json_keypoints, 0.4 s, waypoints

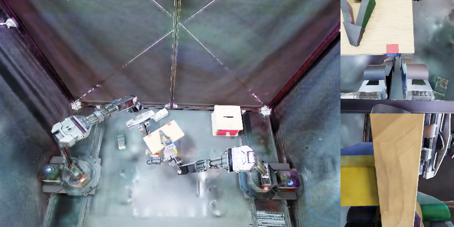R 203 58 149, 85 52 0, 0 1 100, 15. L 195 129 139, -45 -28 -85, -54 84 1, 4. Camera -226 22 1221, 45 -1 -89, 2 -100 2
{"right": {"points": [100.9, -4.7, 149.7, 203.4, 57.5, 131.7, 203.5, 57.7, 166.5]}, "left": {"points": [248.9, 163.1, 241.1, 188.8, 139.5, 139.2, 201.9, 119.3, 139.0]}}

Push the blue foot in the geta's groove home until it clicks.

{"right": {"points": [75.8, -2.7, 149.9, 181.7, 53.6, 139.4, 181.8, 53.6, 159.4]}, "left": {"points": [258.3, 158.9, 238.2, 198.3, 136.8, 136.0, 211.0, 116.4, 135.8]}}
